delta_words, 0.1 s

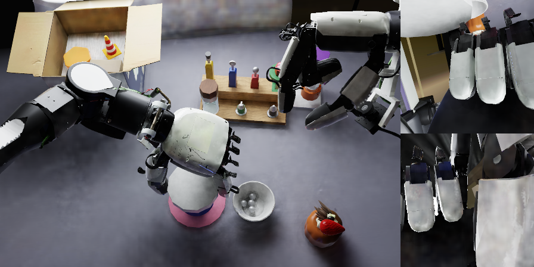R 86 455 267, -57 0 -82, 81 17 -57, 19, tips 40 94 67, 43 49 71, 22 73 5, 37 71 -9, 48 71 -25. L -57 655 252, -6 71 -71, 100 1 -8, 81, tips 40 -126 73, 41 -19 78, 22 -72 11, 34 -72 -3, 47 -70 -18. Camera 712, -7 88 47, 100 8 0

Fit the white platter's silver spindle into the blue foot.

R right 4 near 2 tipnear 3 cw 5 tipright 7 open 12t500500500i500499500l500500500 L down 4 tipaway 0 open 11t500500500i500500500r500500500
